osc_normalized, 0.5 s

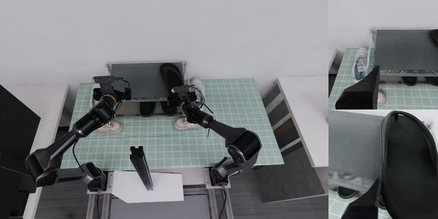R 375 -120 207, 80 18 -57, 22 -97 1, 98. L 306 174 368, 82 1 -58, 1 -100 -1, 99. Camera -187 -15 1040, 50 -3 -87, -4 -100 1

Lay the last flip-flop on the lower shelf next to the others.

[0.021, 0.004, -0.013, -0.003, -0.006, 0.014, -0.01, 0.000, 0.000, 0.000, 0.000, 0.000, 0.000, -1.00]
